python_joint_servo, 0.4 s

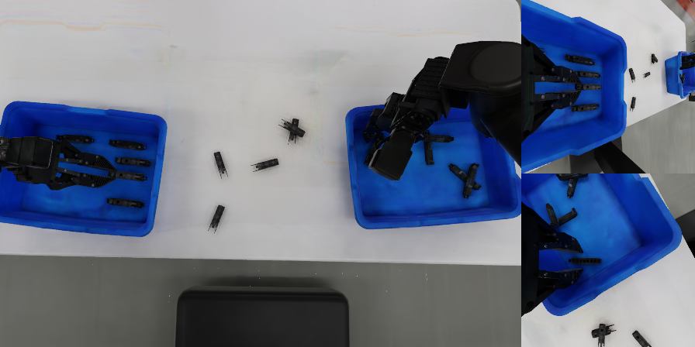R joints -81 -33 108 -54 12 -39 58, 492 -234 29, -7 4 -100, 44 90 0, 34. L joints -39 59 -56 -62 18 -21 -73, 413 316 36, -5 -63 -77, -100 9 -1, 13. Camera 300 8 851, 14 0 -99, 2 -100 0
right.servo_j([-1.420, -0.576, 1.887, -0.946, 0.208, -0.688, 1.008])
right.gripper.move(0.034)
left.servo_j([-0.684, 1.023, -0.972, -1.087, 0.317, -0.367, -1.267])
left.gripper.move(0.013)

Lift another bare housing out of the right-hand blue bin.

right.servo_j([-1.401, -0.556, 1.892, -0.905, 0.221, -0.698, 0.984])
left.servo_j([-0.691, 0.990, -0.983, -1.040, 0.286, -0.384, -1.261])
left.gripper.move(0.012)
